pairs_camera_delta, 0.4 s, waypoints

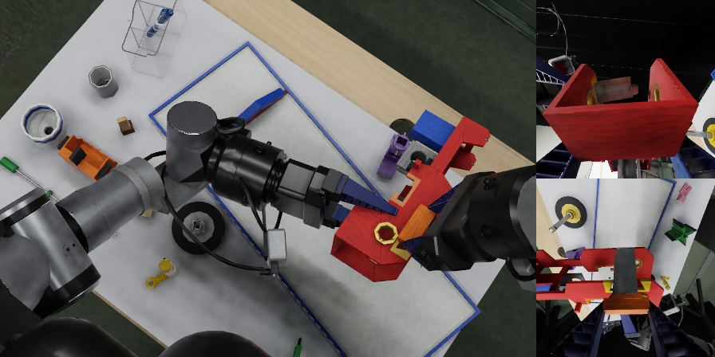R 183 60 910, -27 17 95, -59 75 -30, 52. L 153 56 990, 91 38 -17, 3 35 94, 82. Camera 1197, 0 -24 -97

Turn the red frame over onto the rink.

R: position x=-1 y=+6 z=+12 rotation rx=-0.2 ry=-0.1 rz=-0.1 grip=-41 | L: grip=-41
